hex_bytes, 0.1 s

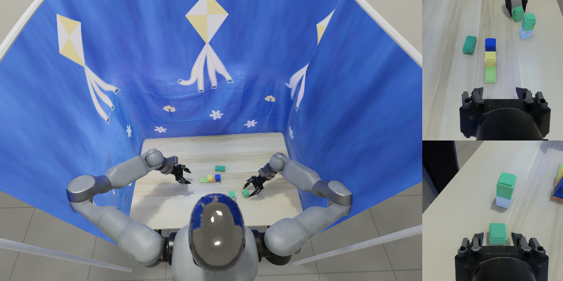R 222 1355 479, -50 83 -26, -46 1 89, 54. L -111 1277 539, 56 83 3, 6 0 -100, 65. Camera 1384, 1 85 53, 100 -1 0

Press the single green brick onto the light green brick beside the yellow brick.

8027FF80F800800800DBD8008008008008008005AD
